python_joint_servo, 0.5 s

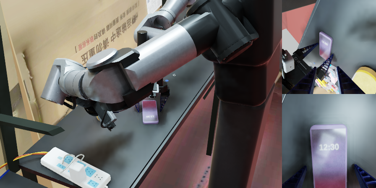R joints -73 -27 88 -89 -71 60 -129, 277 20 13, -12 21 -97, 86 51 1, 81. L joints -49 65 -59 -76 -54 -74 129, 304 179 120, -32 -63 -71, 59 46 -67, 36. Camera -250 1036 919, 39 -71 -59, -88 -48 0
right.servo_j([-1.271, -0.474, 1.539, -1.559, -1.244, 1.041, -2.249])
right.gripper.move(0.081)
left.servo_j([-0.852, 1.127, -1.033, -1.327, -0.934, -1.288, 2.256])
left.gripper.move(0.036)

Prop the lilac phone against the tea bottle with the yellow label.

right.servo_j([-1.269, -0.470, 1.538, -1.548, -1.253, 1.041, -2.258])
right.gripper.move(0.016)
left.servo_j([-0.860, 1.132, -1.050, -1.330, -0.921, -1.282, 2.260])
left.gripper.move(0.035)
